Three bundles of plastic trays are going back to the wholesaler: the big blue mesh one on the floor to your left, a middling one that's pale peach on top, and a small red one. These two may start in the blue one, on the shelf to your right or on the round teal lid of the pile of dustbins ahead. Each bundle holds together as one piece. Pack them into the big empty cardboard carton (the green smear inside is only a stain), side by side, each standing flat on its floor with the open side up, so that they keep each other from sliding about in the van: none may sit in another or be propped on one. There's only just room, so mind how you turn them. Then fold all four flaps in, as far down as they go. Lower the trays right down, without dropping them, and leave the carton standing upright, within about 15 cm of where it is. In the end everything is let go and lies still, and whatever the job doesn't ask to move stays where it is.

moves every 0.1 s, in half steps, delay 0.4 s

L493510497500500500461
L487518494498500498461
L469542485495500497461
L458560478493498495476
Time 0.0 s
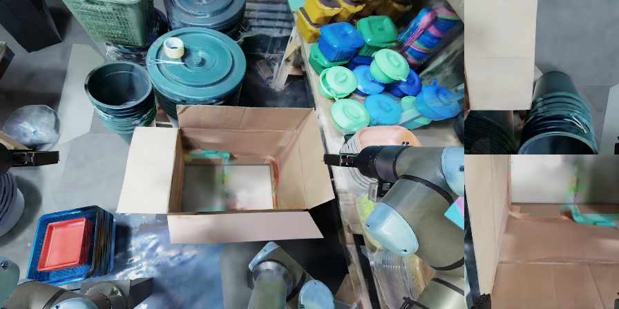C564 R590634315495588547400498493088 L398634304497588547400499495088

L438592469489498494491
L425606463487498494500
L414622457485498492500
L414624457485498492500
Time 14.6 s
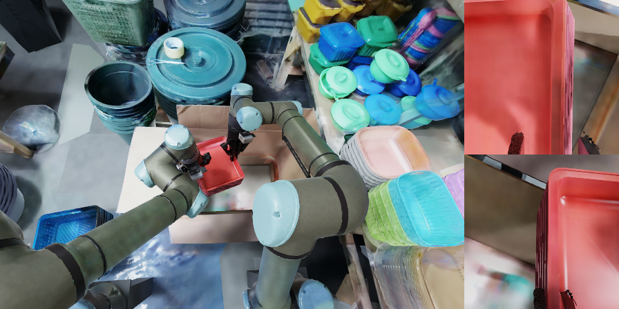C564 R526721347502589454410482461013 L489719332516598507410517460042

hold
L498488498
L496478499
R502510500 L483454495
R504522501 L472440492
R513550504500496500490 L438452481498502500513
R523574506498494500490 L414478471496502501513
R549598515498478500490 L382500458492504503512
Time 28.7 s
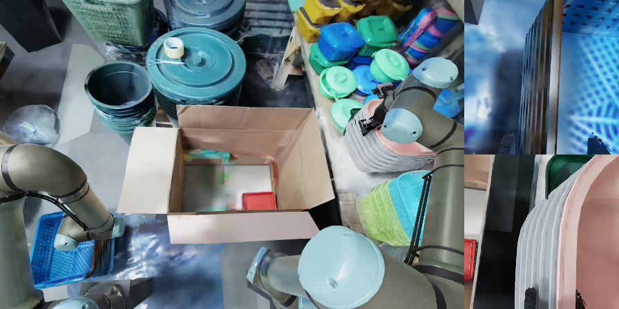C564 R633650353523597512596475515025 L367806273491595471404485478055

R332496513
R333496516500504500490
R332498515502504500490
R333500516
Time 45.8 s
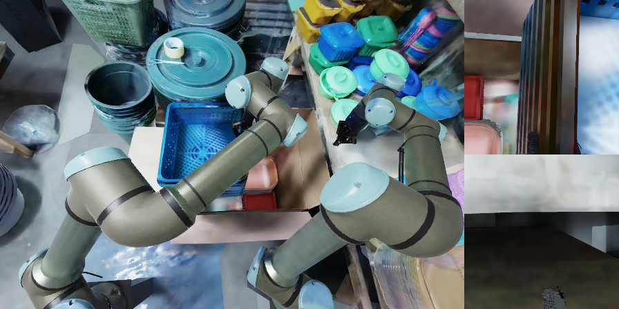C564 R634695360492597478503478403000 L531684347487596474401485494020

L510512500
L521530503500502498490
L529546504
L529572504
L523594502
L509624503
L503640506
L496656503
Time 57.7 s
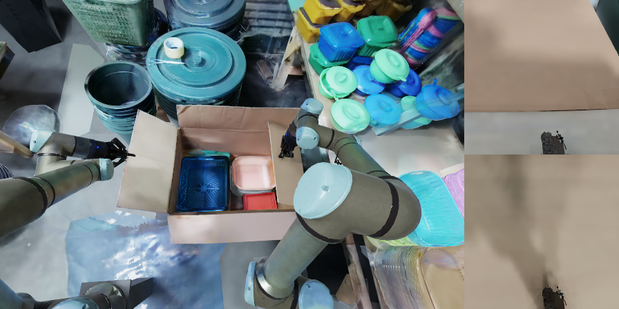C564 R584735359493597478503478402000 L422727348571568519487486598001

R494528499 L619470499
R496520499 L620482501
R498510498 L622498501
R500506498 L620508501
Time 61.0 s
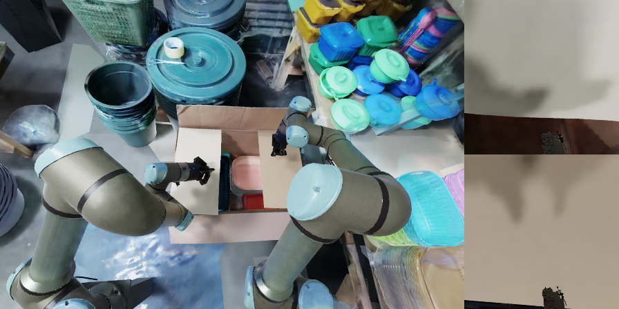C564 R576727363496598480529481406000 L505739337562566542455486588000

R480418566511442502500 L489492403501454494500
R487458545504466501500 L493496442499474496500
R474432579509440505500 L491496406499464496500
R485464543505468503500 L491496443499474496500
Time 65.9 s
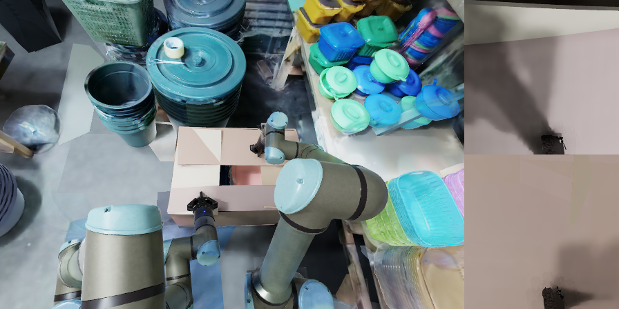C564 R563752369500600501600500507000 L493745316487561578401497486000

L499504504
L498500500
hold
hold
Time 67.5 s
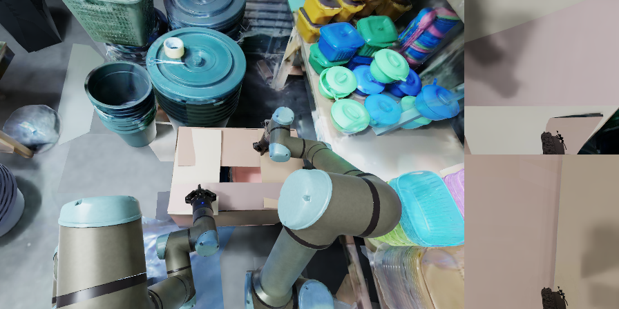C564 R567733364499600500600501507014 L489729317486562577401496486013

R505476493502500500539 L499478492500500500538
R504486499502500500527 L503490495500502498526
R500496502500500500515 L506498497500502498514
R498496502 L504498499
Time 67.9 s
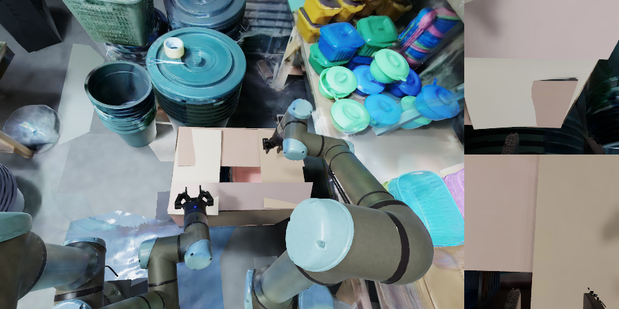C564 R571718358499600499600501507061 L485714311486561578401496486062

R498496502
hold
hold
hold
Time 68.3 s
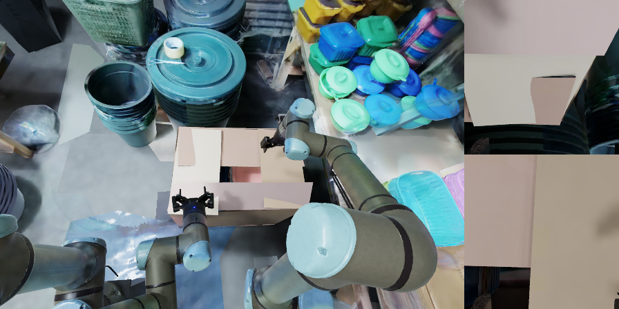C564 R571717358500600500600500507088 L485713310487562578401497486088

hold
hold
hold
hold
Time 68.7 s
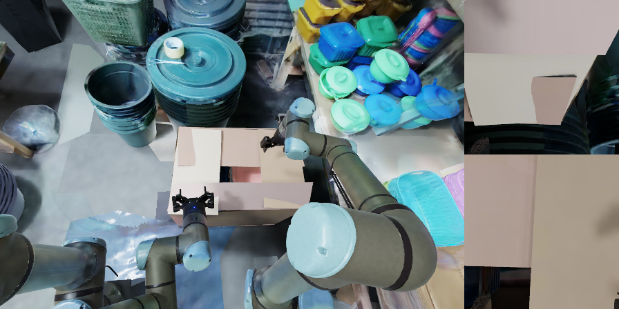C564 R571717358500600500600500507088 L486712310488562578401497486088

hold
hold
hold
hold
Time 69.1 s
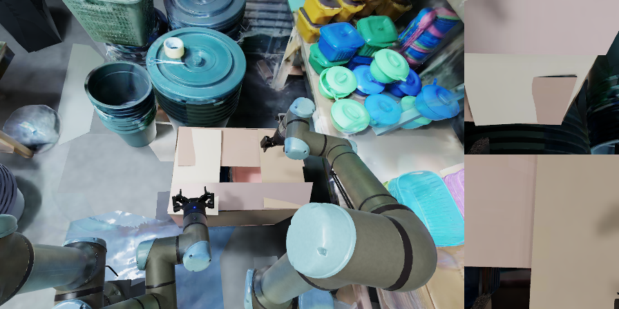C564 R571716358500600500600500506088 L486712310488562578401497487088

hold
hold
hold
hold
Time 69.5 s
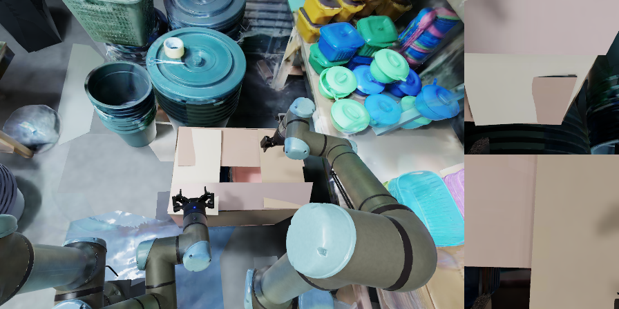C564 R571716358500600500600500506088 L486712310488562578401497487088

done
